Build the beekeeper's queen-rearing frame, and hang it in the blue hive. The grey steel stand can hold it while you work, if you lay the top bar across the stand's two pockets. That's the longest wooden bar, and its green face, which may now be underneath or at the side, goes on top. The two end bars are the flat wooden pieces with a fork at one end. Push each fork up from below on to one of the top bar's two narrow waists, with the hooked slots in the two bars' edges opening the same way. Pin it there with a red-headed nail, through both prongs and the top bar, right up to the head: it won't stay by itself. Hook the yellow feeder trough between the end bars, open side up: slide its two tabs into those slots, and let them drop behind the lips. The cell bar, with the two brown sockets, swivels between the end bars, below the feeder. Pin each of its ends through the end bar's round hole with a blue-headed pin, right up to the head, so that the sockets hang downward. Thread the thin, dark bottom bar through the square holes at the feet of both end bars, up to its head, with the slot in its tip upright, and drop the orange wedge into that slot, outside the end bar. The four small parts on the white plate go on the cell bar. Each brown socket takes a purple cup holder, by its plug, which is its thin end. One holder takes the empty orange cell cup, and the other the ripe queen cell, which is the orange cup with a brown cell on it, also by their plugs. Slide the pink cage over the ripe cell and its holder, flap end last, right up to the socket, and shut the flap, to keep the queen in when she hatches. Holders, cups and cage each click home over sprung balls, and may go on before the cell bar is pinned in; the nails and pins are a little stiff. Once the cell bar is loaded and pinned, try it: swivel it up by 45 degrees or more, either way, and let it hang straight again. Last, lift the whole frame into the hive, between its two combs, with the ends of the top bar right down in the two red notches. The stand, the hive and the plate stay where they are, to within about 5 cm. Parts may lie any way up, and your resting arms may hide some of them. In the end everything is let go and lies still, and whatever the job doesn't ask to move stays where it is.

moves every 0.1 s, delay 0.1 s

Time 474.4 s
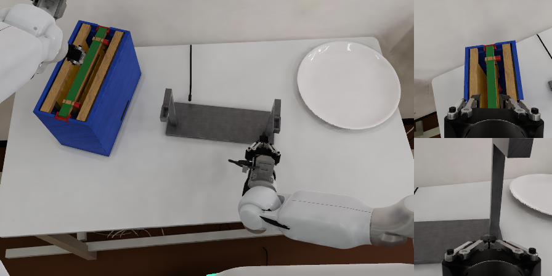C566 R539758369513550586599501484000e602675280 L418699391496589545594518472036e424576285

R487475467500498501540e513501488
R487473468500498501540e512503486
R489474467500499502540
R489473468500499501523
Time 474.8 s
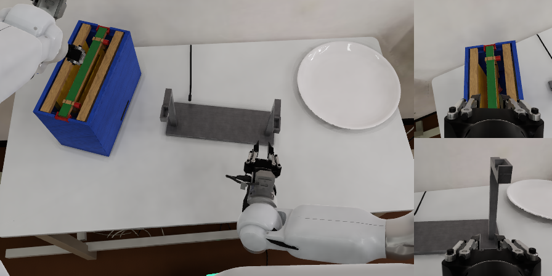C566 R537748356513549586599501484034e607674277 L418699391496589545594518472036e424576285

R490484481500499501510
R491495493e502503495
R495500499e501504495
R495500499
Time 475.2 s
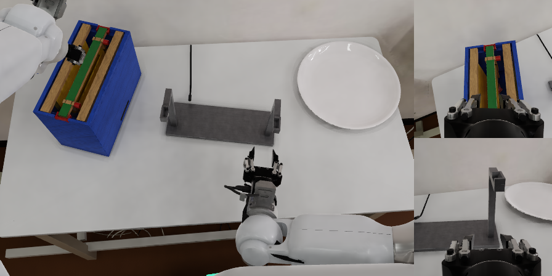C566 R536743350513549586599501484050e609674275 L418699391496589545594518472036e424576285

R494499500
R494499500
R494499500
R496499500
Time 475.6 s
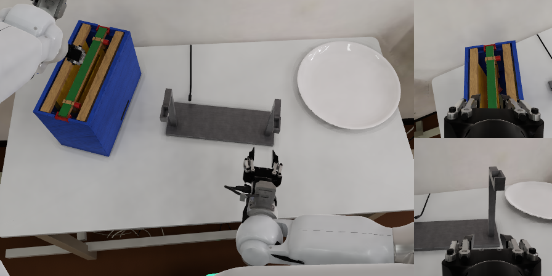C566 R535743350513549586599501485050e609674274 L418699391496589545594518472036e424576285

R497499500
hold
hold
hold
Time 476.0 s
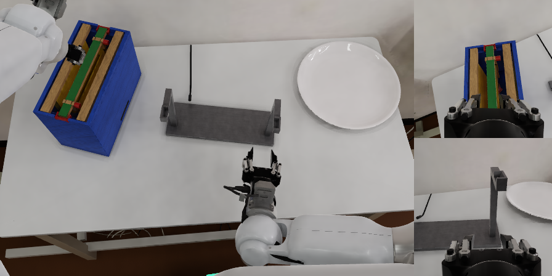C566 R534743350512549586599501485050e609674274 L418699391496589545594518472036e424576285

hold
hold
hold
hold
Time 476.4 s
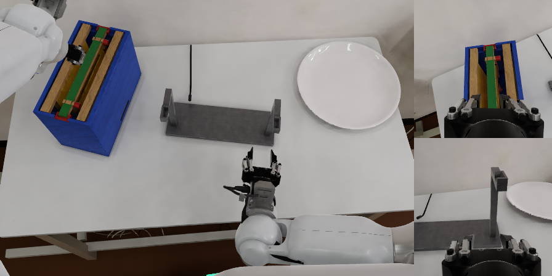C566 R534742350512549586599501485050e609674275 L418699391496589545594518472036e424576285

hold
hold
hold
hold
